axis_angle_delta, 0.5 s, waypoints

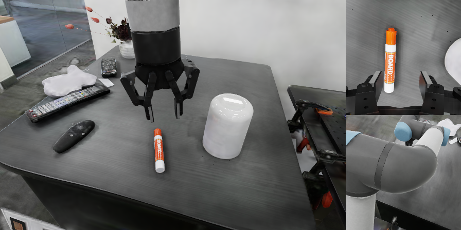R 575 156 105, -12 5 -99, -93 -36 9, 43. Camera 503 454 347, 14 -76 -63, -98 -21 4

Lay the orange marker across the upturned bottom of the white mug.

position: 0.6 1.6 -1.0; rotation: -0.42 -0.85 -0.33 7.7; gripper: 4.3
